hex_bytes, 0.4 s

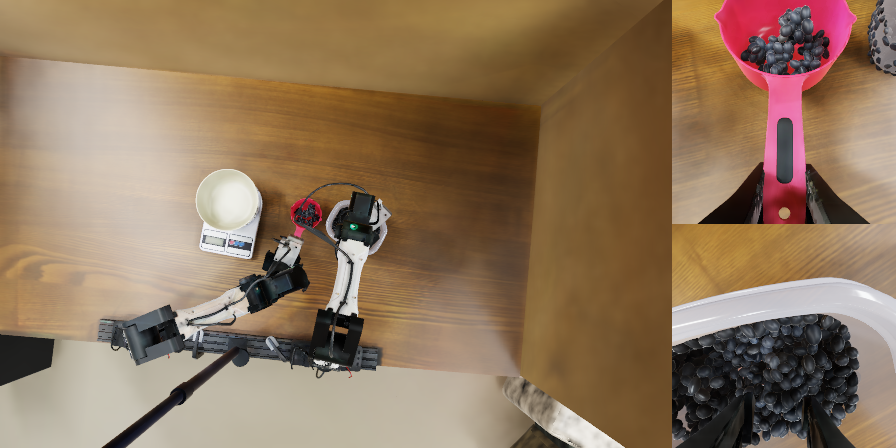R 65 1285 74, 12 99 9, 70 -2 -71, 26. L -123 1303 28, 24 75 62, 93 2 -37, 20. Camera 1342, 0 100 7, 100 0 0

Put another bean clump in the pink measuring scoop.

8028008AE7BE7937FBB5D800800800800800800FFF
